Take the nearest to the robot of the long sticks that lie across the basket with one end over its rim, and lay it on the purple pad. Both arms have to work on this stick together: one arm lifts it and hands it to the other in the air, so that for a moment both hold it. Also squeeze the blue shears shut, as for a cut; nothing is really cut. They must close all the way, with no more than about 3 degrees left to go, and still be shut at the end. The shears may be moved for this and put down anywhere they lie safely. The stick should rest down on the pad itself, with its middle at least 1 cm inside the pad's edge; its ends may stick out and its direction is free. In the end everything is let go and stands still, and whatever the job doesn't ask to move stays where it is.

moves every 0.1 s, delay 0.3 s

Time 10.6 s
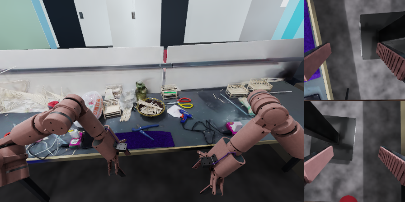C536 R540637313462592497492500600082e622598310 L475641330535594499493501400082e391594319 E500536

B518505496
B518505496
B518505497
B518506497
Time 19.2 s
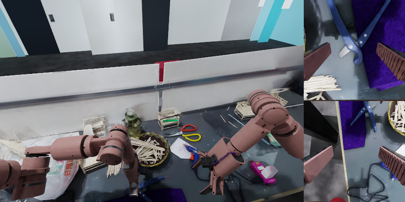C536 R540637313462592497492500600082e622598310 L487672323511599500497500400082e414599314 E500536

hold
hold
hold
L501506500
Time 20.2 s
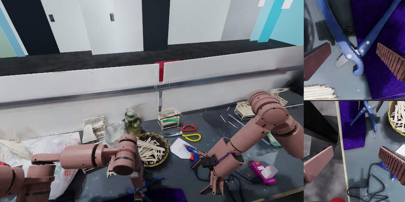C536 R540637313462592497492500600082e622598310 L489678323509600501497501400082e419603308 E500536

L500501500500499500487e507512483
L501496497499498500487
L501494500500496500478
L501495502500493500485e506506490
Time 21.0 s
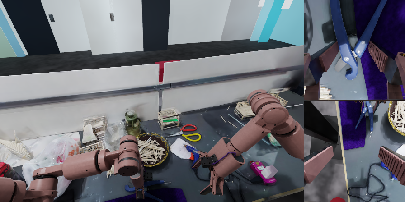C536 R540637313462592497492500600082e622598310 L489678324509600501505501400053e423609301 E500536

L500499500500499500478
L501499500500500500479
L501500500500500500479
hold
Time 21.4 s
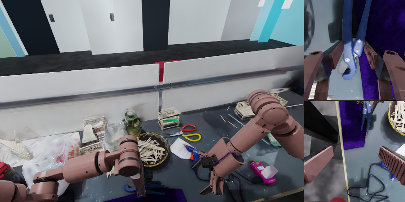C536 R540637313462592497492500600082e622598310 L490677323509600502510501401042e424609299 E500536

hold
L500500501500500500514
L500500500500500500513
L500500500500500500511
hold
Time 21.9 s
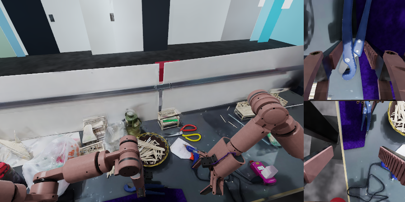C536 R540637313462592497492500600082e622598310 L489678323509600502511501401042e424609299 E500536

hold
hold
hold
L500494500
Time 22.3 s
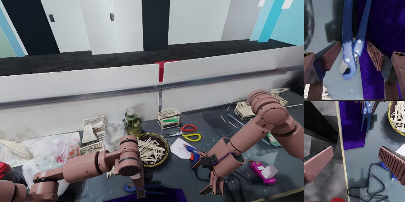C536 R540637313462592497492500600082e622598310 L489678323509600502511501401053e424609299 E500536

L500488500
L501486501
L501488500e505500498
L500488500500500500465e505500497
L500487499500500500465
L500486500500500500476
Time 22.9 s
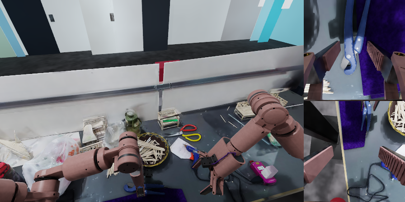C536 R540637313462592497492500600082e622598310 L489672324509600502511501401053e425608300 E500536

L501486500500500499495
L501486501
L500486501
L501486500
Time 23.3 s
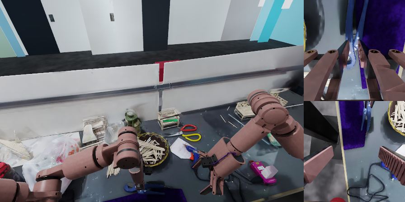C536 R540637313462592497492500600082e622598310 L489667323509600502511501401017e427607300 E500536

L501488500
L501494500
Le499497505
Le498498504
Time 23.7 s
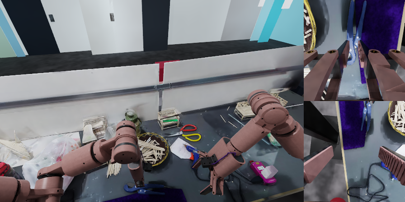C536 R540637313462592497492500600082e622598310 L489661323509600502511501401017e427606301 E500536

hold
hold
hold
L498499504e500498502
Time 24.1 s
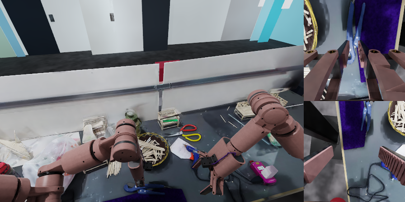C536 R540637313462592497492500600082e622598310 L489661323509600501511500401017e428605302 E500536

L495499513500501501500e499496504
L490498525501502501500e498493508
L486495535501502501500e496491511
L481493542501503501500e496488513
L478490547501504500500e495487514
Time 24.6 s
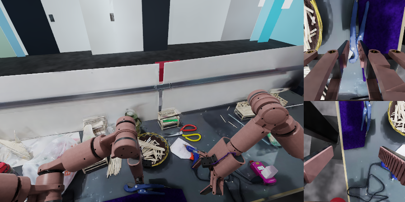C536 R540637313462592497492500600082e622598310 L487660328509600502509501400017e427603304 E500536

L475488548500504499500e495485515
L475487546500504499500e495483516
L475486543499505498500e495482515
L476485539499506496500e495482514
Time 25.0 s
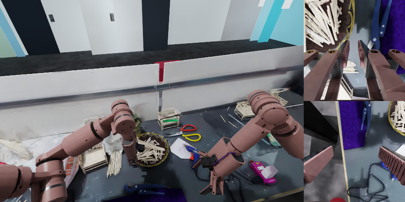C536 R540637313462592497492500600082e622598310 L478656347508600502502502400017e425598309 E500536

L479485533499505495500e495483512
L483486527499505495500e496484511
L487487522499506494500e496485509
L490489517500505495500e497488507
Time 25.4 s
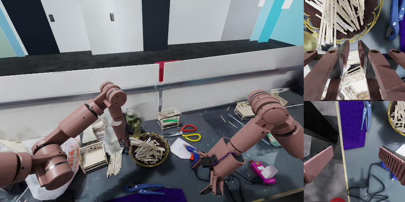C536 R540637313462592497492500600082e622598310 L468651364513599499493500400017e423591315 E500536

L493491511500503496500e498491505
L497495506500502497500e499495503
L499498503e500497502
hold
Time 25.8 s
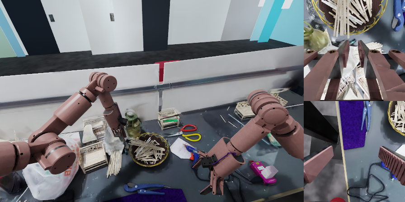C536 R540637313462592497492500600082e622598310 L464646371520598497485500401017e422586318 E500536

hold
hold
hold
L503508502e501499500
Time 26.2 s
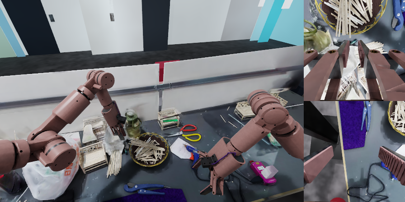C536 R540637313462592497492500600082e622598310 L463646372521598497484501401017e422585318 E500536

L507525505e503499500
L508538507e503499499
L505532504e503498500
L501514501e501499500
L501503500
hold
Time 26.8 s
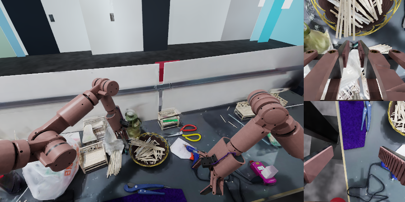C536 R540637313462592497492500600082e622598310 L465658374521598498485501401017e422585318 E500536

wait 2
L502506499
L504511498500499500500
L502508498
L501505499
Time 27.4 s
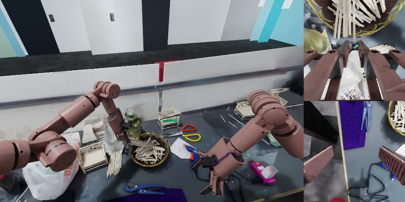C536 R540637313462592497492500600082e622598310 L466659375521598498485501401017e423585318 E500536

L501506500
L501504500500500501488
L500501500500500501488
L500500500500500500494
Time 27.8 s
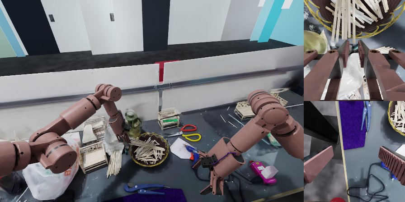C536 R540637313462592497492500600082e622598310 L467662374521598498485501401017e423586317 E500536

hold
hold
hold
L501494500
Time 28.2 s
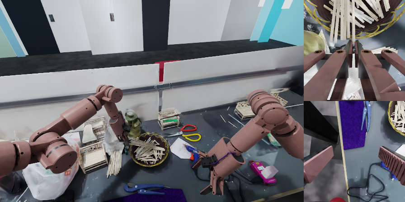C536 R540637313462592497492500600082e622598310 L467663374520598498485501401004e423585317 E500536

L500488500
L500489500
L501489500499500498500
L501487500499500496500
L500485501500500495500
L500487500500500495500
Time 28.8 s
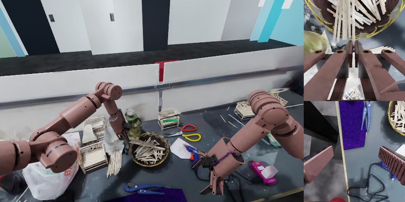C536 R540637313462592497492500600082e622598310 L468658374522598497485500401004e423585318 E500536

L500487500499500495500
L500487500499500496500
L500493501
hold
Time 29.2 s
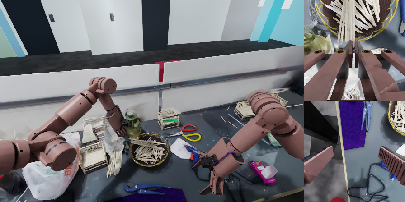C536 R540637313462592497492500600082e622598310 L468652373528596496485500401004e422585318 E500536

hold
hold
L499500501e499501500
L497500503502498501500e497504500
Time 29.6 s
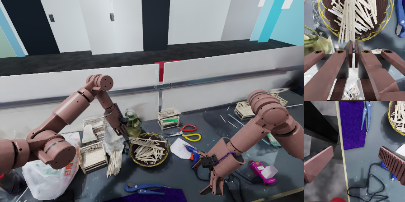C536 R540637313462592497492500600082e622598310 L468650374530595496485500401004e421585318 E500536

L494499506503495503500e495508498
L492500506504494504500e493509499
L492499506506493505500e490512498
L494500502506493505500e488514497
L498501497506494505500e487516496
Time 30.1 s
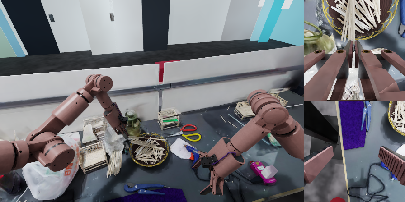C536 R540637313462592497492500600082e622598310 L466649376527596502491505401004e419588318 E500536

L502502490507494504500e487518494
L507504481506495502500e485520492
L512507471505497501500e485520491
L515509461503498500500e485520490
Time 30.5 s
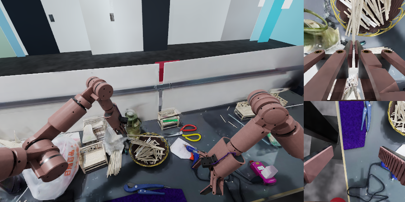C536 R540637313462592497492500600082e622598310 L465648375520597514502514401004e414594316 E500536

L517512450501499499500e485520488
L517513442499500497500e486520487
L515513435497501496500e486519486
L513513430495502496500e487517486
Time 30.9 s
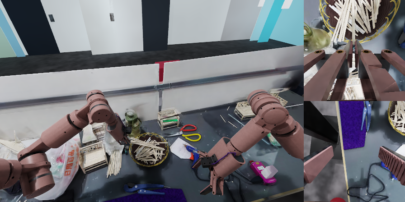C536 R540637313462592497492500600082e622598310 L472651359520596520507519402004e408602312 E500536

L510511429494502496500e488515486
L506509433493502496500e489514487
L502506439492502497500e491512488
L500504449493502497500e493509490
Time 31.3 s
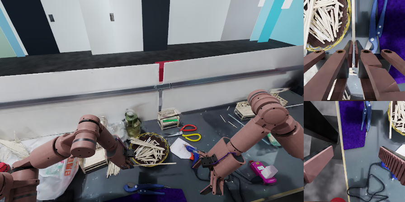C536 R540637313462592497492500600082e622598310 L478656330527595514507512401004e402609306 E500536

L499502462494501498500e494507493
L498502478496500499500e497504496
L500501492e499502498
L500501498
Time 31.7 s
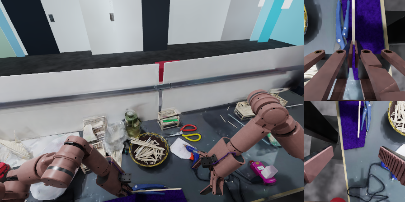C536 R540637313462592497492500600082e622598310 L478657309531595503505502400004e399613302 E500536

hold
hold
hold
R491503500499501500500e491501501
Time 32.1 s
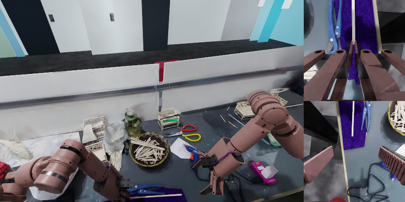C536 R540637313462592497492500600082e620599310 L478657307532595502505500400004e399614302 E500536

R469513499497502499500e472506501
R445525495496503498500e451509499
R434535488497502496500e439508495
R437539483501500493500e437504492
R450535483504498493500e445500490
R469522488504497495500e465499492
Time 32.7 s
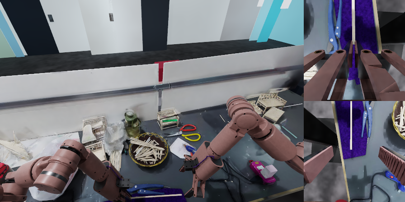C536 R521647312465594495496504600082e606601309 L478657307532595502505500400004e399614302 E500536

R488508495502499498500e485499497
R497501499
hold
hold
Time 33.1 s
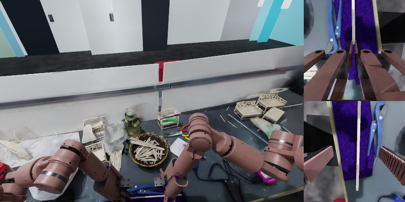C536 R506657307472596499494500600082e589601307 L478657307532595502505500400004e399614302 E500536

hold
R500499503500500499477
R500497505500500499477
R500498503500500500460
R500499501500500500460
R500500500500500500460
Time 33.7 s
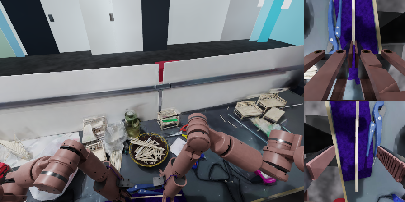C536 R506657309473596499495499600060e588601307 L478657307532595502505500400004e399614302 E500536

R500500500500500500474
R500500500500500500489
hold
hold
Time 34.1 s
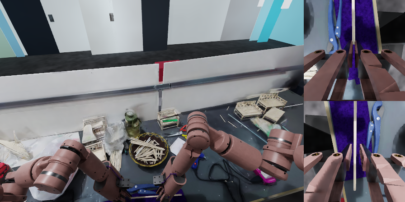C536 R506656309473596499495500600006e588600308 L478657307532595502506500400004e399614302 E500536

hold
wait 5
L500500500500500500519
L500500500500500500519
L500500500500500500512
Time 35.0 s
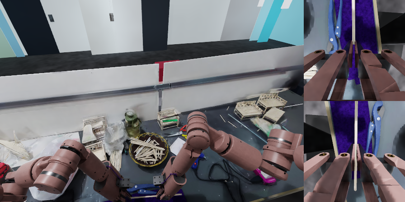C536 R506656309473596499494500600003e588600308 L478657307532595502506500400004e399614302 E500536

hold
hold
hold
hold
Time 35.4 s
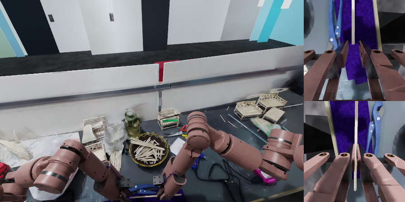C536 R506656309473596499495500600003e588600307 L478657307532595502506500400021e399614302 E500536

R500506500 L499500500
R500512500 L497499500
R500514499 L497498500e508510486
R501515498 L497498500e512512482
R501515499 L499498497
R501514499 L498499499
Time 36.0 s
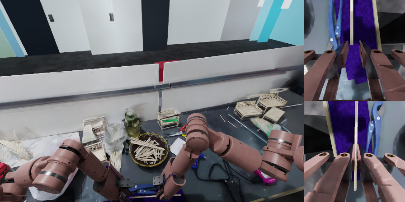C536 R506659309473596499495499600003e589601307 L477657307531595503505501400021e399615300 E500536

R500514499 L497499500e508507488
R500515499 L497498500e510508485
R500515499 L499498498
R501514498 L497499499
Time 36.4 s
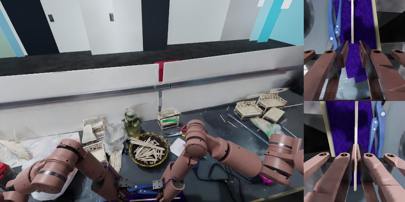C536 R506665309473596499495499600003e590604305 L476657307531595502506501400021e401618296 E500536

R501514498 L497499500
R500514499 L497498500e509505488
R500512499 L495496500e511507486
R501511499 L494495498
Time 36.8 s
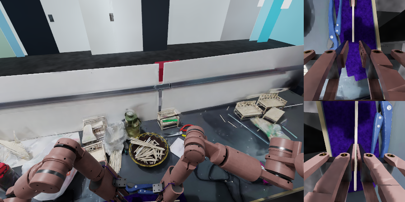C536 R506671308473596499495499600003e591606303 L475656306532595502506500400021e403620292 E500536

R501508500 L492495499
R500505500 L492495499
R500503500500500501519 L495498500e504502495
R500501500500500501519 L499500500e505502494
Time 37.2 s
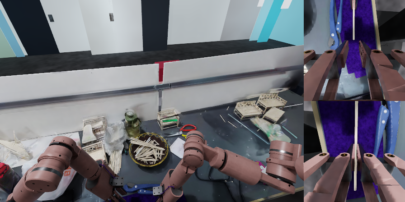C536 R506676308473596499495499600003e592607301 L472654306532595502506500400021e405621289 E500536

R500500500500500500513
hold
hold
hold
